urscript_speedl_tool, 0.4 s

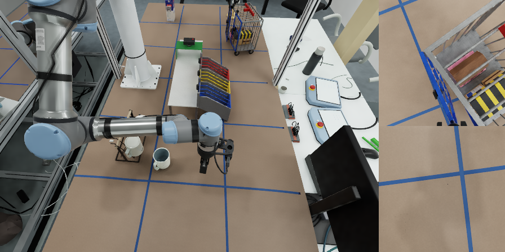R 66 808 369, 0 100 4, -20 4 -98, 88. L 315 687 1575, 1 100 0, 90 -1 -43, 26. Camera 1007, 0 82 57, 100 0 0

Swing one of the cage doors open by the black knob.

speedl(in_tool([0.000, 0.000, 0.000, 0.00, 0.00, 0.00]), a=5) # right
rq_move(0) # right
speedl(in_tool([0.013, -0.180, 0.001, -0.01, 0.00, 0.98]), a=5) # left
rq_move(178) # left
